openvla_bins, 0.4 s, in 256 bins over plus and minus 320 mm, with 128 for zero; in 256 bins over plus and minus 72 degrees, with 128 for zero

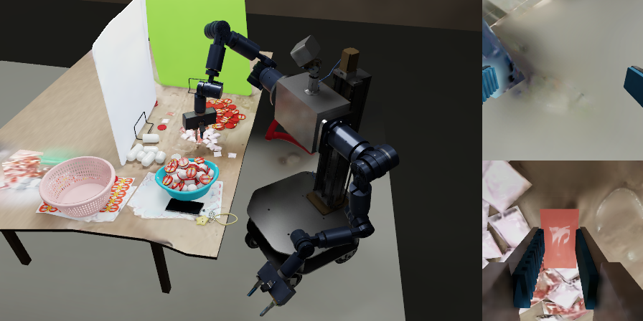R -215 -119 1981, -10 69 71, -89 25 -38, 22. L 62 577 1570, -63 76 18, -49 -57 66, 92. Base. Head -52 41. Camera 1266, 0 -76 -66

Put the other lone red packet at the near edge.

169 138 131 128 86 84 43 128 128 128 128 128 128 254 128 128 128 128 128
